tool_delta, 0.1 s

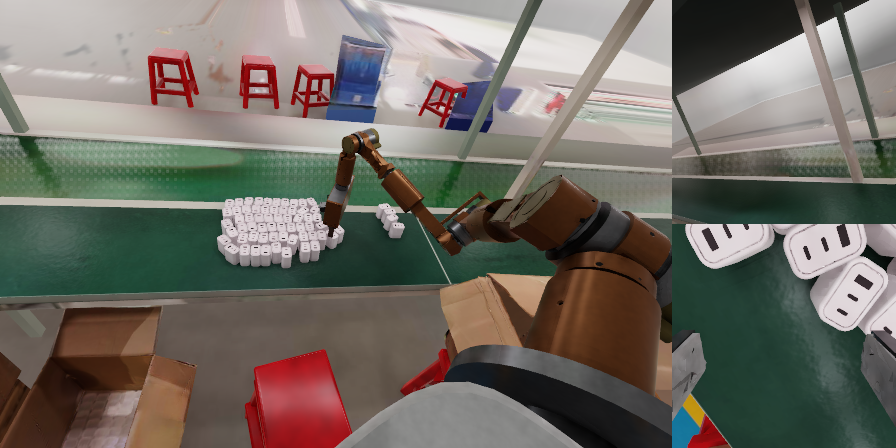R 93 664 725, 0 100 -1, 26 1 97, 56. L -722 280 117, -60 -24 76, 68 34 65, 84. Base. Head -40 45. Camera 787, 10 66 74, 99 -15 0

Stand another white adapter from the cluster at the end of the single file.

R545460499500500474499 L500500500500500500500
